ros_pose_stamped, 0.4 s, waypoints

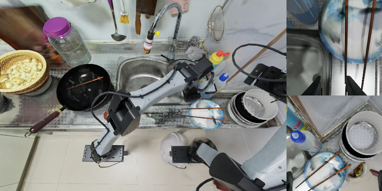R 217 -394 333, 45 -33 -83, -60 -80 0, 98. L 264 -227 140, 2 -46 -89, -100 -6 1, 28. Camera 4 8 709, 42 2 -91, 1 -100 -2
right_pose: {position: {x: 0.2165, y: -0.3935, z: 0.3334}, orientation: {x: 0.907, y: -0.303, z: 0.278, w: 0.090}}
right_gripper: {position: 0.0981}
left_pose: {position: {x: 0.2638, y: -0.2273, z: 0.1405}, orientation: {x: 0.708, y: -0.666, z: 0.169, w: 0.164}}
left_gripper: {position: 0.0281}

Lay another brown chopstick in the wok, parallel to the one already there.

right_pose: {position: {x: 0.2165, y: -0.3935, z: 0.3334}, orientation: {x: 0.907, y: -0.302, z: 0.278, w: 0.090}}
right_gripper: {position: 0.0982}
left_pose: {position: {x: 0.2414, y: -0.2975, z: 0.1054}, orientation: {x: 0.698, y: -0.673, z: 0.174, w: 0.172}}
left_gripper: {position: 0.0284}
